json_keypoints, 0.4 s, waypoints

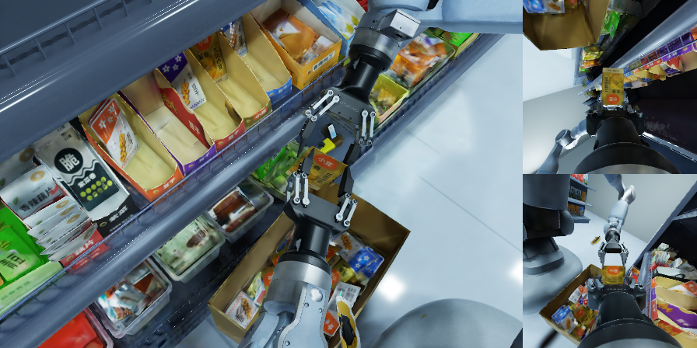R 432 -37 616, -25 82 -51, 81 47 36, 73. L 414 -32 648, 51 -86 -6, 82 46 34, 58. Camera 228 291 1179, 38 -37 -85, -69 -72 0
{"right": {"points": [461.7, -135.1, 678.2, 394.5, -58.3, 599.8, 469.8, -14.8, 633.2]}, "left": {"points": [353.5, 71.4, 655.5, 446.3, -14.0, 661.6, 382.2, -49.8, 635.2]}}

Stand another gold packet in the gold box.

{"right": {"points": [470.5, -168.0, 697.2, 402.9, -91.3, 618.8, 478.8, -47.5, 652.3]}, "left": {"points": [353.6, 71.3, 655.7, 443.9, -15.4, 660.7, 384.6, -48.6, 636.4]}}
